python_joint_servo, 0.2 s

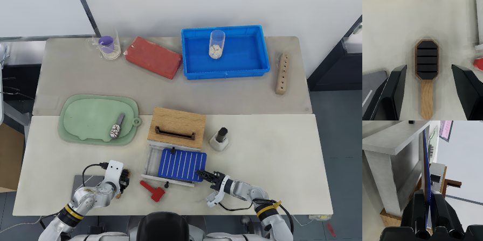R joints -10 -75 28 -9 -50 -40 -19, 236 -98 82, 41 87 -28, 4 29 96, 4. L joints -2 74 -2 -37 -110 56 42, 224 183 53, 49 -13 -86, -25 -97 0, 46. Camera 56 -44 1085, 35 1 -94, 1 -100 -1
right.servo_j([-0.167, -1.304, 0.496, -0.154, -0.877, -0.696, -0.332])
right.gripper.move(0.004)
left.servo_j([-0.035, 1.286, -0.042, -0.645, -1.914, 0.983, 0.741])
left.gripper.move(0.046)

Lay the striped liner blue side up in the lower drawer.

right.servo_j([-0.194, -1.230, 0.535, -0.183, -0.889, -0.642, -0.244])
right.gripper.move(0.000)
left.gripper.move(0.047)
